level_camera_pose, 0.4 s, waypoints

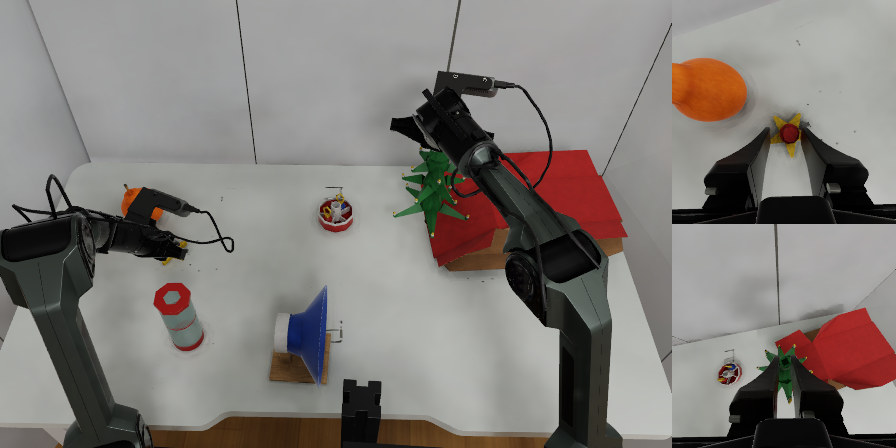R 183 717 751, 17 77 62, 97 -2 -24, 13. L -338 945 691, 21 84 51, 92 1 -40, 39. Camera 980, 0 79 62, 100 0 0
R546679438517577562597498476013 L415736423521584551592501460039

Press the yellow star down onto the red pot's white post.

R546679438517577561597498476000 L417737423523583550591500458000
